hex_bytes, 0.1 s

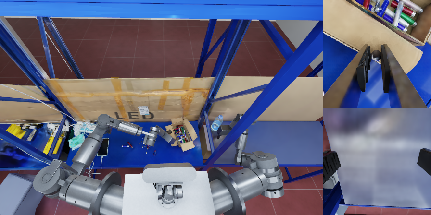R 535 1224 561, -1 100 -2, 100 1 7, 96. L 88 1211 543, 41 89 19, 69 -16 -70, 12. Camera 1299, 1 82 57, 100 -1 0

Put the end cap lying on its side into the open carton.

8008008008008008000018EF85284C7F587E8BBE3F
